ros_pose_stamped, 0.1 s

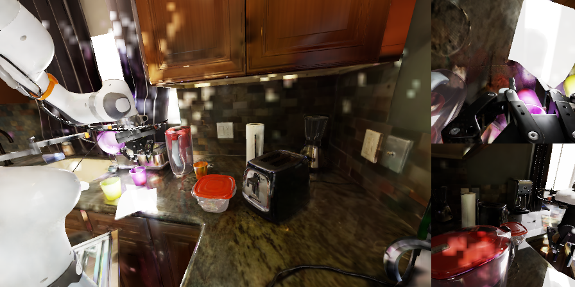R 259 306 168, 11 10 -99, -99 -2 -11, 34. Camera 222 -421 426, 48 83 -29, 85 -52 -7
pose: {position: {x: 0.2590, y: 0.3062, z: 0.1676}, orientation: {x: -0.714, y: 0.697, z: -0.004, w: 0.073}}
gripper: {position: 0.0336}

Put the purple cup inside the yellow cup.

pose: {position: {x: 0.2452, y: 0.3421, z: 0.1639}, orientation: {x: -0.711, y: 0.699, z: -0.005, w: 0.076}}
gripper: {position: 0.0337}
